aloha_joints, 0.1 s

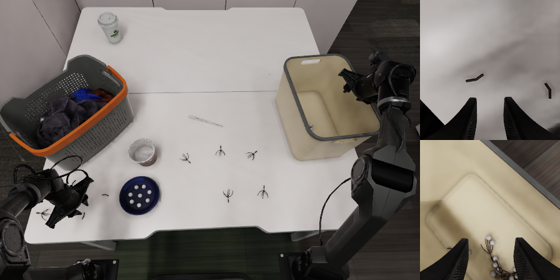R joints -21 119 -119 -2 65 21, 494 -501 256, 46 -18 -87, -64 -75 -18, 39. L joints 19 91 -35 -1 40 -39, 200 373 59, -2 -1 -100, 85 -52 -1, 24. Camera -2 -2 866, 48 -5 -88, -3 -100 3
[0.336, 1.591, -0.607, -0.011, 0.695, -0.681, 0.24, -0.373, 2.075, -2.076, -0.032, 1.127, 0.369, 0.39]

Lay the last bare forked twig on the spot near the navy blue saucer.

[0.660, 1.727, -0.753, -0.008, 0.705, -0.615, 0.24, -0.373, 2.075, -2.076, -0.032, 1.127, 0.369, 0.40]
